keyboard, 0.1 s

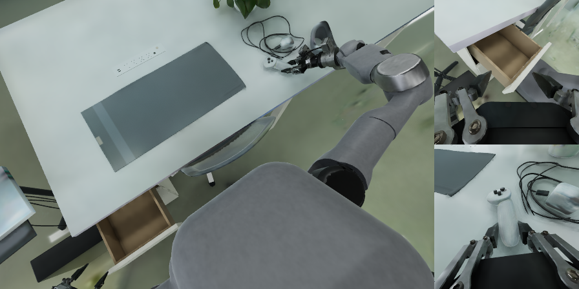R 333 898 691, -64 70 31, 44 0 90, 42. L -435 886 -186, 32 67 67, 95 -20 -25, 88. Camera 915, 0 95 31, 100 0 0

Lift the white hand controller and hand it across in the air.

R> r1 x42
